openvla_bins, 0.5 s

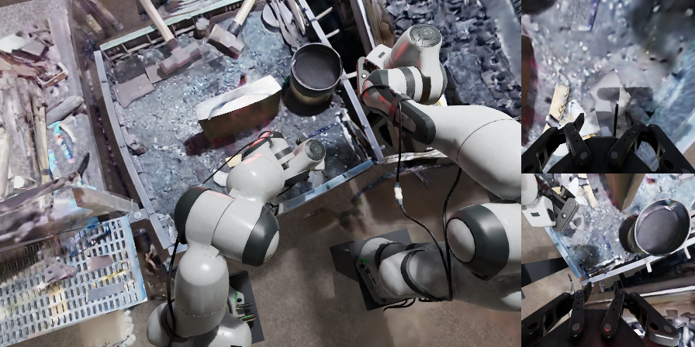R 369 -242 1033, 0 19 98, 1 -98 19, 50. L 108 -7 1262, -15 18 97, 74 68 -1, 87. Camera 1304, 0 -18 -98

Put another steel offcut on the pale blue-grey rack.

128 128 128 128 128 128 143 127 130 139 128 128 128 246
